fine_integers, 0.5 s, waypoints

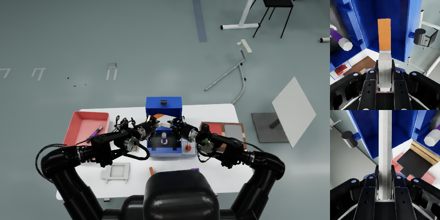R 443 -27 277, 60 64 -48, -70 12 -71, 19. L 439 39 291, 58 -46 -67, 71 -12 70, 19. Camera 32 2 1157, 49 -1 -87, -3 -100 -1
44276,-2707,27692,-15999,13235,-745,1915,43937,3948,29105,18801,13627,2770,1922

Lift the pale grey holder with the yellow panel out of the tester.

44258,-2710,27765,-16003,13239,-759,51,43911,3955,29176,18802,13658,2723,3886
